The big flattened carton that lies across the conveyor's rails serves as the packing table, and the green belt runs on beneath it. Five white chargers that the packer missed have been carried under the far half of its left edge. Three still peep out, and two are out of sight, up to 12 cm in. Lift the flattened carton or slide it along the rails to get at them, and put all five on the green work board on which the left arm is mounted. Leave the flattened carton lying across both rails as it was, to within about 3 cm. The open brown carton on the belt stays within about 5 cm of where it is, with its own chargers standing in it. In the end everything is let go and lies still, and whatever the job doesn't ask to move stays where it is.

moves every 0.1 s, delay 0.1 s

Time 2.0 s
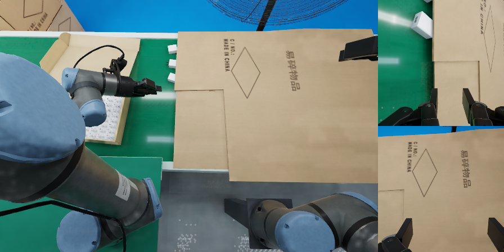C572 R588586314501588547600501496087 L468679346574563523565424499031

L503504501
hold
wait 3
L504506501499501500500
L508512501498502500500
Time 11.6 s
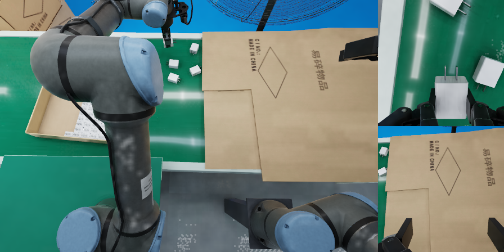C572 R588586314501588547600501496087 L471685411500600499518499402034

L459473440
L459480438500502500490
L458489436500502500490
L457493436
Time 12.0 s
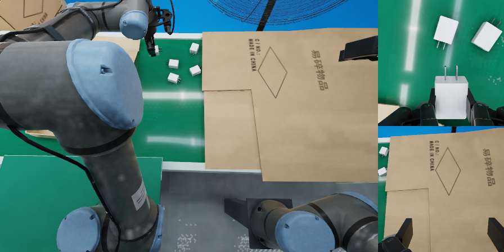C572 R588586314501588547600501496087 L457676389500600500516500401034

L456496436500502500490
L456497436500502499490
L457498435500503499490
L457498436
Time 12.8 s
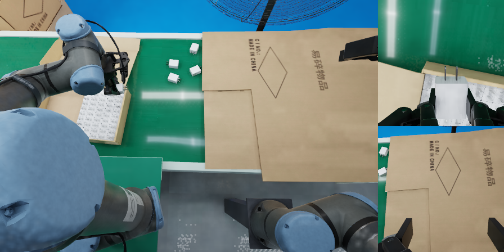C572 R588586314501588547600501496087 L422674338500600500510500401034

L457499435500503500490
L457498436
L457498435500503500490
L457499435
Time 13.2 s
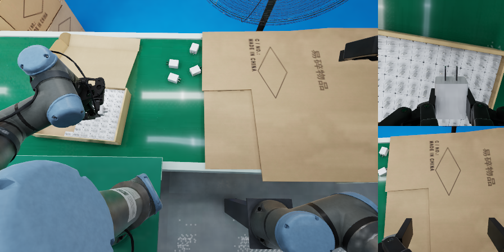C572 R588586314501588547600501496087 L406673314500600500507500400034

L457499435500503500490
L457499435
L457499435500503500490
L457499435
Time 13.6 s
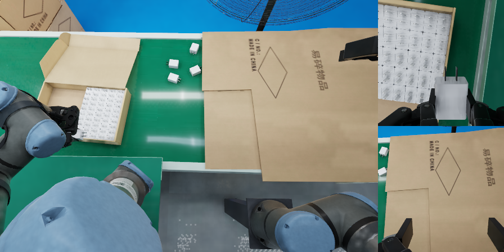C572 R588586314501588547600501496087 L392673293500600500505500400034

L457499435500503500490
L457499434
L457499434
L458499435500502500490
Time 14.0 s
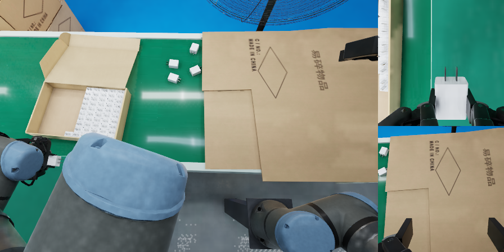C572 R588586314501588547600501496087 L375672269500600500502500400034

L458502435
L458505436
L461513442500501500490
L466520449
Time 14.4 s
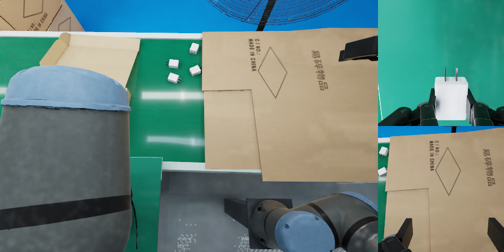C572 R588586314501588547600501496087 L358674243500600500500500400034

L476528465500502500490
L484531476
L494527490
L498521495
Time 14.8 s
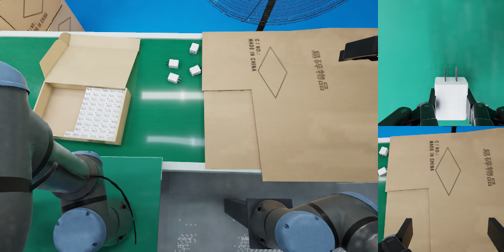C572 R588586314501588547600501496087 L351684232499600500498500400034

L501512500
L500506500
L500501500500500499515
L500500500500500499515
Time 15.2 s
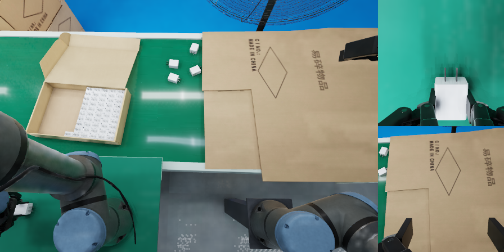C572 R588586314501588547600501496087 L351687232500600500498500400034

L500500500500500500515
L500500501500500500510
hold
hold
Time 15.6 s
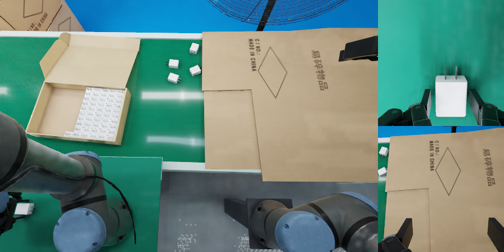C572 R588586314501588547600501496087 L351687233500600500498500400049

hold
hold
L500492500
L500484500
L503474504
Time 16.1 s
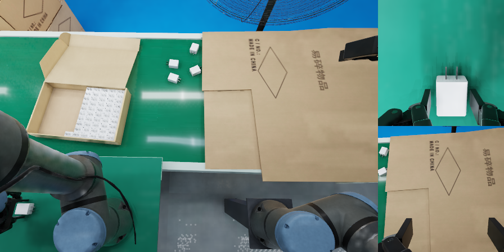C572 R588586314501588547600501496087 L351684233500600500498500400049

L507471509
L519473524
L528477536
L540484552500501500500
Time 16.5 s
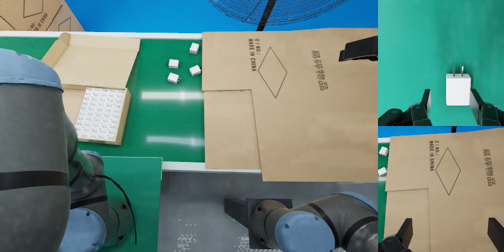C572 R588586314501588547600501496087 L357674240500600500498500400049

L546489559
L551496564500502500500
L551499564
L551501564500502500500
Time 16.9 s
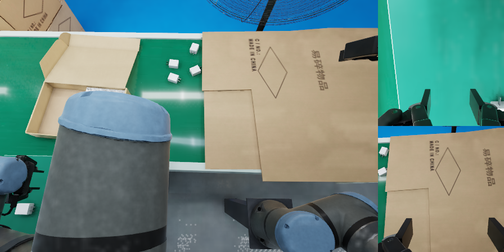C572 R588586314501588547600501496087 L374672262500600500496500400049

L551502564500502500500
L551502564
L550501565500502500500
L550501565
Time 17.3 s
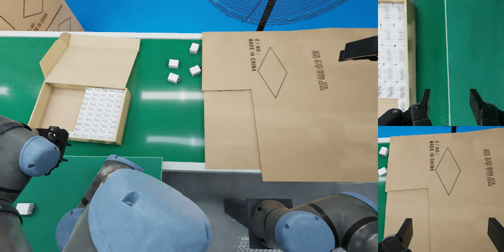C572 R588586314501588547600501496087 L391672283500600500494500400049

L550501565500503500500
L550501564
L550501564500503500500
L551502564
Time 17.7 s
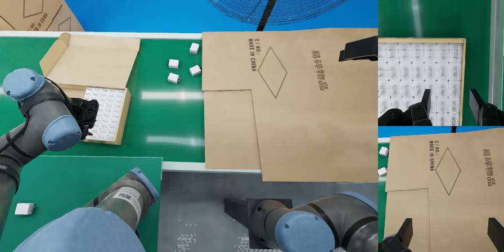C572 R588586314501588547600501496087 L412673310500600500491500400049

L551502564500502500500
L551501565500502500500
L550501565
L551502564500502500500
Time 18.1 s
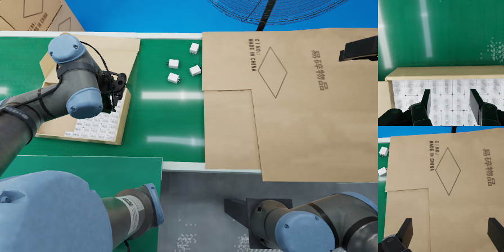C572 R588586314501588547600501496087 L430673334500600500488500401049

L551502563
L551504563500502500500
L551505564500502500500
L550510563
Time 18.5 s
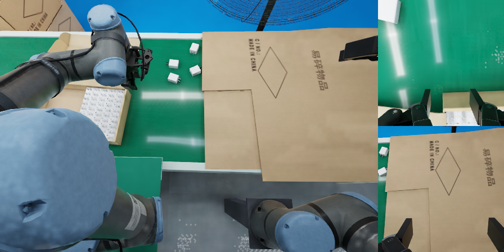C572 R588586314501588547600501496087 L449674357500600500486500401049

L550513563500502500500
L549519562500502500505
L549522561500502500505
L543524554499501500505
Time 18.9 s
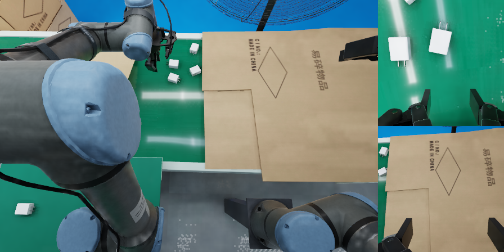C572 R588586314501588547600501496087 L467680380500600500484500401054

L539524547
L527518533
L519513522
L508506509
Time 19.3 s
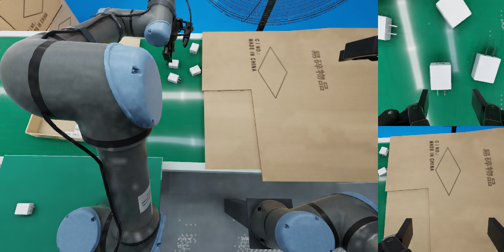C572 R588586314501588547600501496087 L478686394500600499483499401054

L504503503
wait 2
L500506500
L499512501
L498525502500499500500
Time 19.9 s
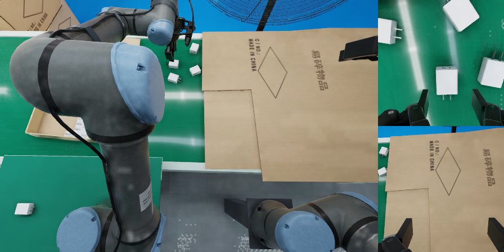C572 R588586314501588547600501496087 L479689395500600499483499401054

L498533503500498500500
L498535502
L499530501
L499523500
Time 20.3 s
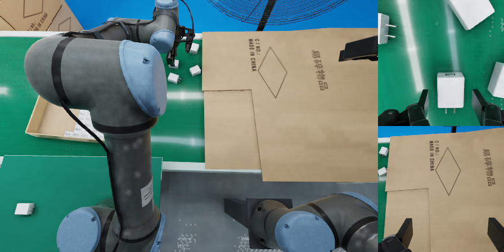C572 R588586314501588547600501496087 L479699396500600499485499401054

L499519500
L499510500500499500486
L499504500500499500486
L499499500500500500460
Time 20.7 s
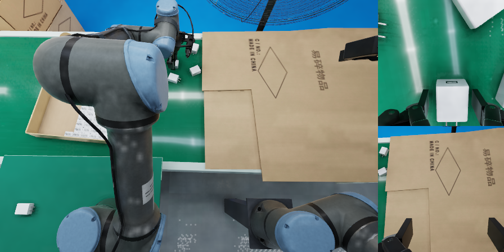C572 R588586314501588547600501496087 L479705396500600499485499401047

L499498500500500500460
L499498500500500500461
L499499500500500500466
L499499500501500500466
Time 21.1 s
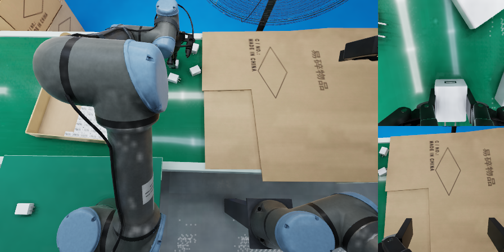C572 R588586314501588547600501496087 L479705396500600499485499401035

L499499501501500500466
hold
hold
L499493500
L500485500
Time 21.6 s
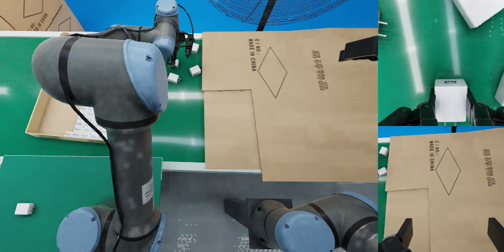C572 R588586314501588547600501496087 L479704396500600500485500401034

L498468498
L497456496
L487452485
L478458475
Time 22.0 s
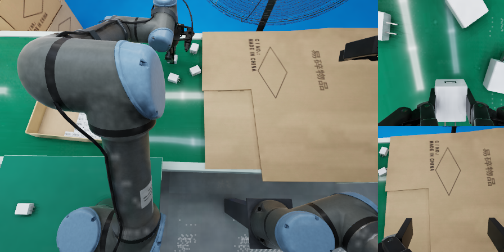C572 R588586314501588547600501496087 L477690394500600500486500401034

L465464460500499500490
L459466452
L453473445
L452479444500499500490
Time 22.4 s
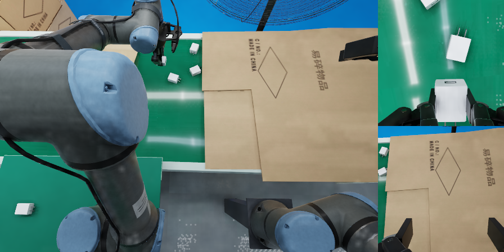C572 R588586314501588547600501496087 L465679380500600500486500401034

L450488442
L450492442500498500490
L449496442
L450497442501498500490
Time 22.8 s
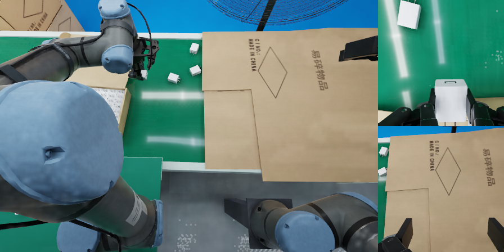C572 R588586314501588547600501496087 L444674356500600499489499401034

L449498441
L450498441500498500490
L450498441
L450498441500498500490
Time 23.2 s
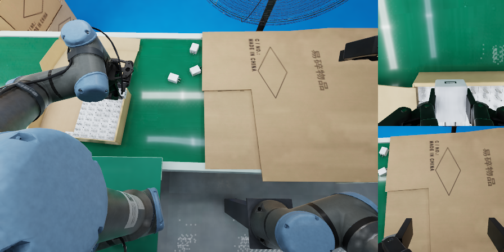C572 R588586314501588547600501496087 L425674334500600499491499400034

L449498440
L449498441501498500490
L450498441
L450499441500498500490
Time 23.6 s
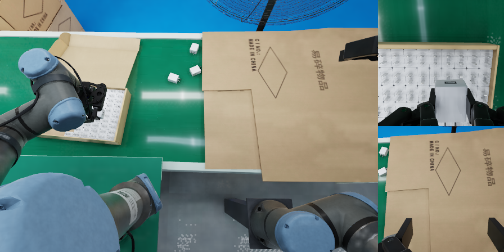C572 R588586314501588547600501496087 L406673312500600500493500400034

L450499441
L449499441500498500490
L450498441
L450498441500498500490
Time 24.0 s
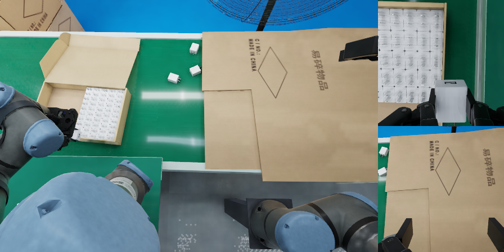C572 R588586314501588547600501496087 L387672291500600500495500400034

L450499441
L450499440
L450502440500499500490
L450504441
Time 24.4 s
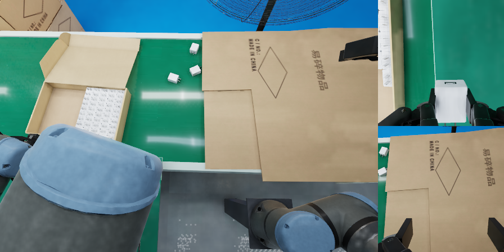C572 R588586314501588547600501496087 L371672271500600500496500400034

L455514447500498500490
L459520453
L472528467
L481530477
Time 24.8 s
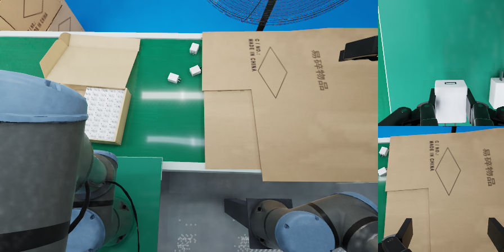C572 R588586314501588547600501496087 L353678251500600500498500400034

L492527490
L497521495
L500512500
L501506500
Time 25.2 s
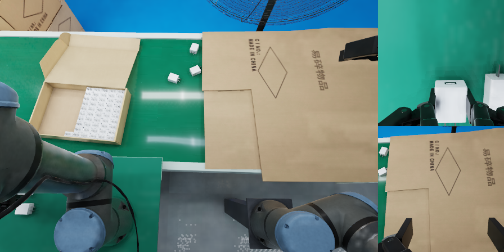C572 R588586314501588547600501496087 L351686248500600500498500400034

L500501500500500500515
L501500500500500500515
L500499500500500500515
L500499500500500500510
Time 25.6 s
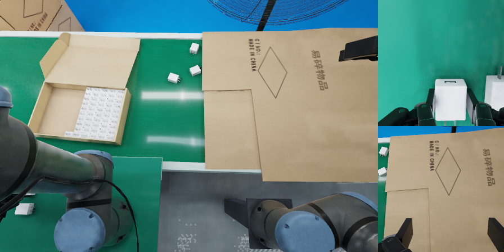C572 R588586314501588547600501496087 L351686248500600500498500400044

hold
hold
L500493500
L500485500
L503476504
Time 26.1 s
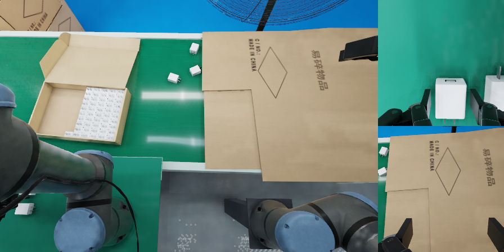C572 R588586314501588547600501496087 L351685248500600500498500400049

L506472507
L518474519
L527477528500502500500
L541484542
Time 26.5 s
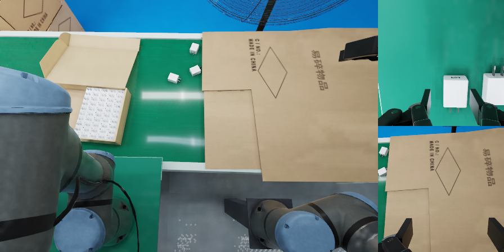C572 R588586314501588547600501496087 L355676253500600500498500400049

L549488549500504500500
L555495554500504500500
L555498555500504500500
L556502555500504500500
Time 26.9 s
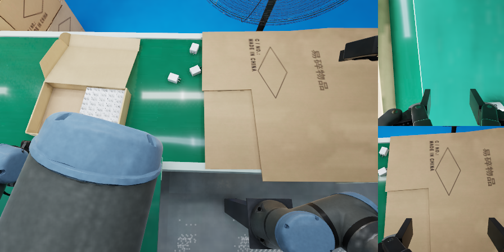C572 R588586314501588547600501496087 L375672273500600500493500400049

L556502555500504500500
L555502555500505500500
L555501555500505500500
L555501555500505500500
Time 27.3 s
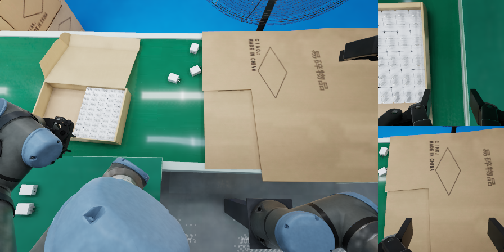C572 R588586314501588547600501496087 L396672293500600500487500401049

L555502555500505500500
L555502555500505500500
L555502555500506500500
L555501555500505500500
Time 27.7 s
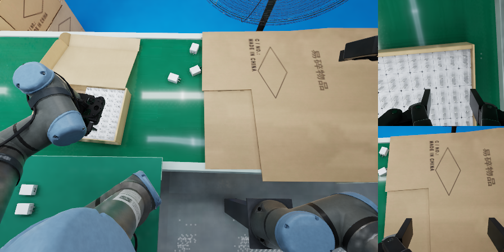C572 R588586314501588547600501496087 L414673311500600500481500402049

L555502555500505500500
L555502555500505500500
L555503555500506500500
L555505555500505500500
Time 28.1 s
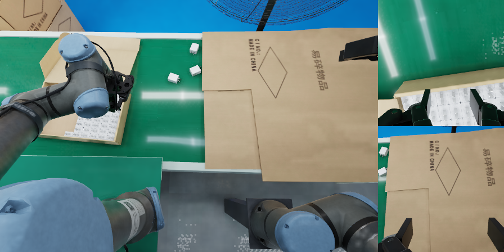C572 R588586314501588547600501496087 L436673334500600500474500403049

L555507554499505500500
L555511554499504500500
L554514553499504500500
L553520552500504500505
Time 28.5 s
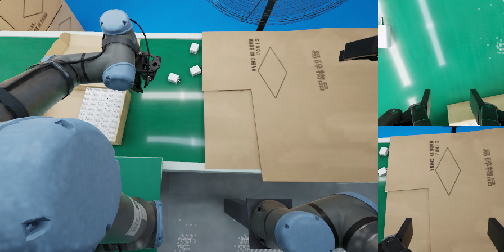C572 R588586314501588547600501496087 L454676352500600500469500405049

L553522551500504500505
L547523545500503500505
L541522539
L527517526500501500500
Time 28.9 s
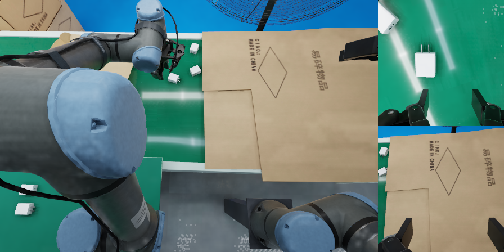C572 R588586314501588547600501496087 L472683370500600500465500406054

L519513518
L508506508
L505503504
hold
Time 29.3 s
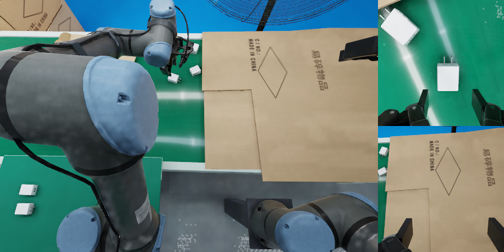C572 R588586314501588547600501496087 L478687376500600500465500406054

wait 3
L500507499
L500513500
L500525500
L500534500
